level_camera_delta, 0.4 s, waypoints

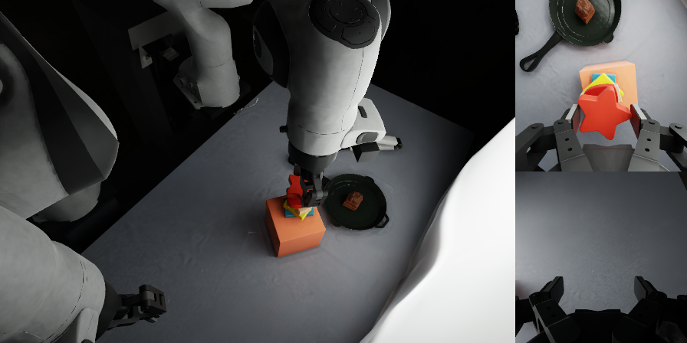R -189 471 50, 0 100 -1, -96 0 -29, 82. L 85 497 284, 0 100 0, 14 0 -99, 56. Camera 701, 0 84 53, 100 0 0

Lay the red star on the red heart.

R500500500500500500501 L499519502500500500460
